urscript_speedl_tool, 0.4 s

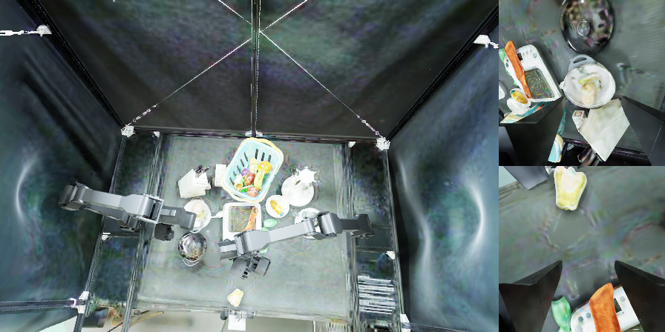R -35 1261 112, -13 96 -25, -90 -1 44, 64. L -264 1179 271, 30 95 13, -93 26 28, 69. Camera 1331, -1 93 38, 100 1 0

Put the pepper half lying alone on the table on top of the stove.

speedl(in_tool([0.186, -0.049, 0.065, -0.04, 0.27, 0.11]), a=5) # right
rq_move(66) # right
speedl(in_tool([-0.001, -0.002, -0.003, 0.01, 0.00, 0.00]), a=5) # left
rq_move(49) # left
